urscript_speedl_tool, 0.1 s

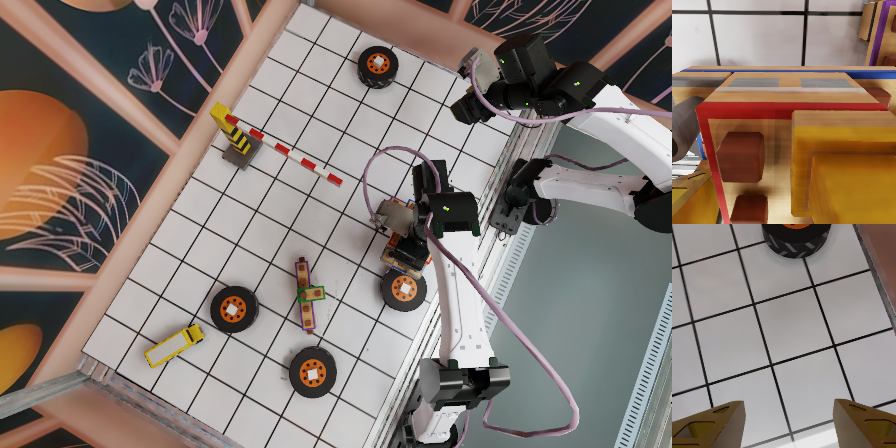R 284 742 419, -41 83 39, 69 0 72, 47. L 166 768 108, 0 100 -4, 46 3 89, 63. Camera 924, 0 98 18, 100 0 0

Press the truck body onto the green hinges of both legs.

speedl(in_tool([0.000, 0.000, 0.000, 0.00, 0.00, 0.00]), a=5) # right
rq_move(125) # right
speedl(in_tool([0.000, 0.000, 0.000, 0.00, 0.00, 0.00]), a=5) # left
rq_move(116) # left
